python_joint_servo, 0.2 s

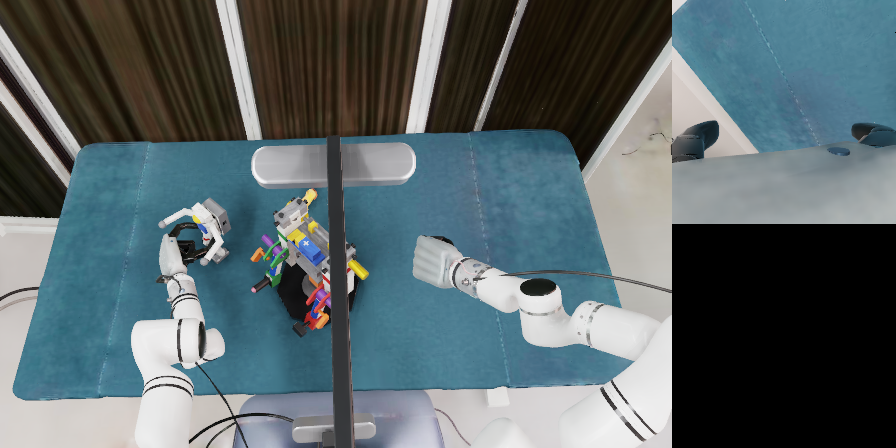R joints 46 -31 37 -123 -141 -12 18, 392 -250 257, 13 -49 -86, 47 79 -38, 103, tips -15 69 143, -23 159 147, -24 69 86, -40 74 74, -55 78 62. L joints -76 -107 37 -54 162 -62 118, 583 276 117, 70 -66 -26, 69 73 1, 45, tips -11 90 127, 3 129 151, 10 72 83, 28 75 80, 45 79 71. Camera -43 0 1238, 49 -2 -87, -6 -100 -1
right.servo_j([0.810, -0.540, 0.645, -2.151, -2.458, -0.202, 0.318])
right.gripper.move(0.103)
right.move_thumb(-0.015, 0.069, 0.143)
right.move_index(-0.023, 0.159, 0.147)
right.move_middle(-0.024, 0.069, 0.086)
right.move_ring(-0.040, 0.074, 0.074)
right.move_little(-0.055, 0.078, 0.062)
left.servo_j([-1.325, -1.870, 0.641, -0.945, 2.830, -1.088, 2.051])
left.gripper.move(0.045)
left.move_thumb(-0.011, 0.090, 0.127)
left.move_index(0.003, 0.129, 0.151)
left.move_middle(0.010, 0.072, 0.083)
left.move_ring(0.028, 0.075, 0.080)
left.move_little(0.045, 0.079, 0.071)

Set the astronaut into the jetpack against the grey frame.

right.gripper.move(0.106)
right.move_thumb(-0.015, 0.070, 0.143)
right.move_index(-0.023, 0.159, 0.148)
left.servo_j([-1.371, -1.891, 0.703, -0.932, 2.758, -1.055, 2.020])
left.gripper.move(0.052)
left.move_index(0.003, 0.128, 0.151)
